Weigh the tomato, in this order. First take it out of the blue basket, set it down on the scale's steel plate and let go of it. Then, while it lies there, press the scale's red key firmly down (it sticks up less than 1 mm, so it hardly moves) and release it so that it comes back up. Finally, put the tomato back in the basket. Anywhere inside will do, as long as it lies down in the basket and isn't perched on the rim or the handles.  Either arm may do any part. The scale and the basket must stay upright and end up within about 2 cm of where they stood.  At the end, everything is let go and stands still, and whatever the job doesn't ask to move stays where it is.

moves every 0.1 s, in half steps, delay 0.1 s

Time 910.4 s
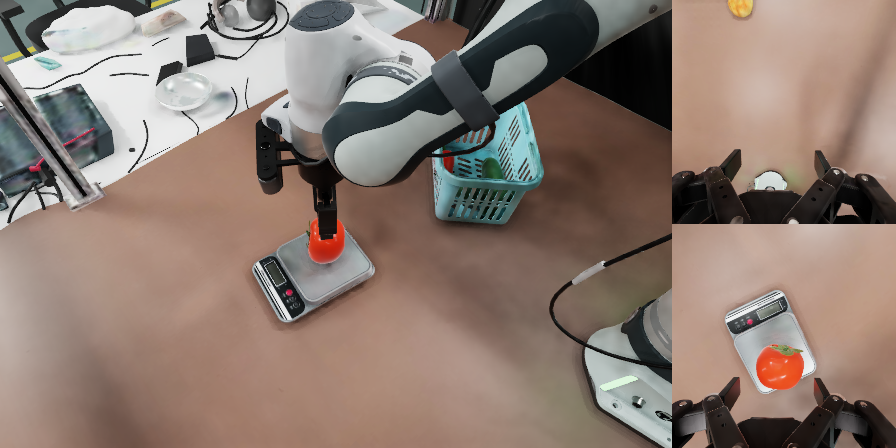C554 R494649361500600500489500599088e592523325 L340568223508600494561499579088e416516144

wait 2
R502520502
R504540504
R502570504
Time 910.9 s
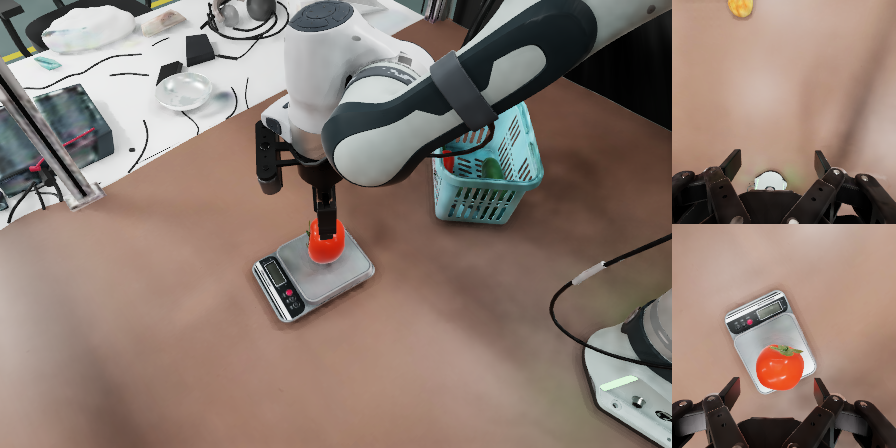C554 R494649361500600500489500599088e591523326 L340568223508600494561499579088e416516144

R504594506
R506598506
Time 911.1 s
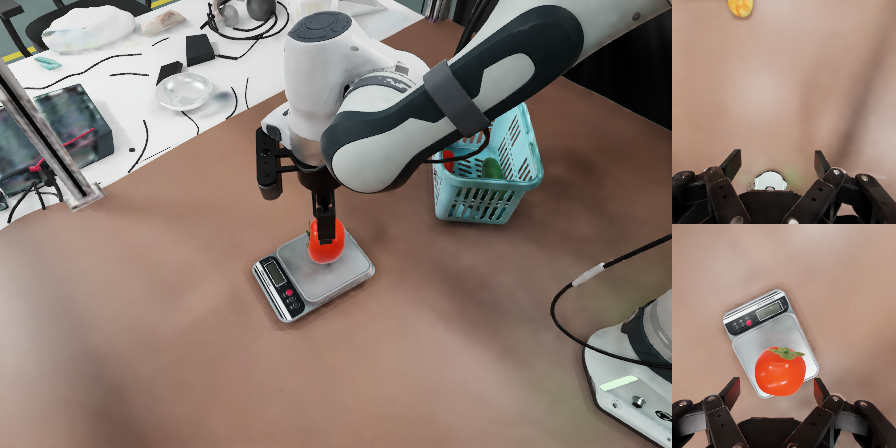C554 R494654361500600499489501599088e589524327 L340568223508600494561499579088e416516144

R510592508
R510572506
